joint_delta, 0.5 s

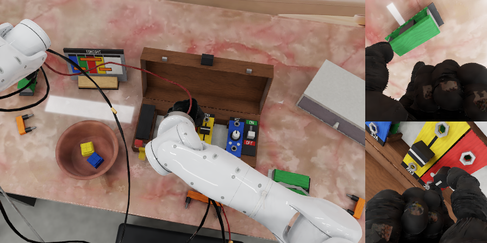R joints -53 -79 18 -86 -86 30 65, 436 16 66, -6 0 -100, -100 1 6, 23, tips 14 -127 197, 9 -164 196, 8 -122 129, 21 -120 123, 31 -118 111. L joints 7 -45 32 -58 -79 59 26, 529 501 101, 37 -14 -92, -14 97 -20, 45, tips -16 114 192, -14 174 195, -1 122 126, 9 123 120, 18 125 101. Camera 85 -24 957, 38 6 -93, 15 -99 0

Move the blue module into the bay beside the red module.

R520512506452497493550510t497503502i498496502r500500500 L500500500500500500500502t500500500i500500500l500500500
